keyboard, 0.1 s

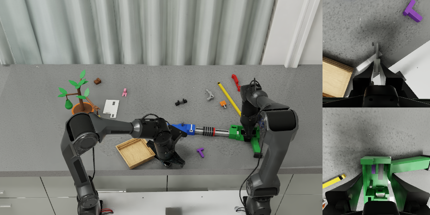R 342 1040 927, 11 99 1, -14 2 -99, 60. L 26 1047 787, 11 98 15, 80 1 -60, 13. Camera 1065, 0 70 71, 100 0 0

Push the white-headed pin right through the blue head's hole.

R> r1 z17 L> x13
